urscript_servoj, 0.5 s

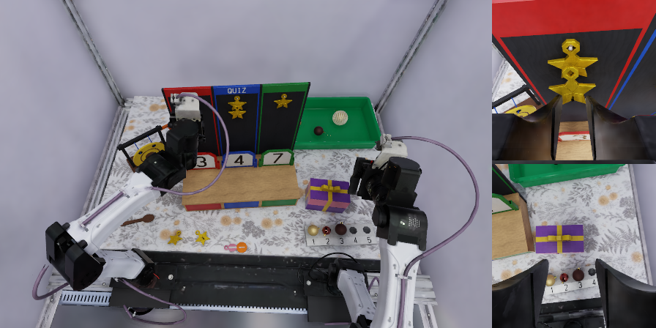R joints -9 49 70 -57 -2 -1, 226 -331 305, 82 -8 -57, -10 -99 0, 58. L joints -37 76 70 -8 -41 -6, 385 156 335, 98 9 -18, 8 -99 -6, 30. Camera -148 -20 999, 51 1 -86, 4 -100 1
servoj([-0.1530, 0.8502, 1.2289, -0.9995, -0.0362, -0.0207]) # right
rq_move(81) # right
servoj([-0.6499, 1.3313, 1.2270, -0.1465, -0.7220, -0.1114]) # left
rq_move(165) # left

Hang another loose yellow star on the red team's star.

rq_move(79) # right
servoj([-0.6488, 1.3362, 1.2153, -0.1406, -0.7184, -0.1095]) # left
rq_move(202) # left
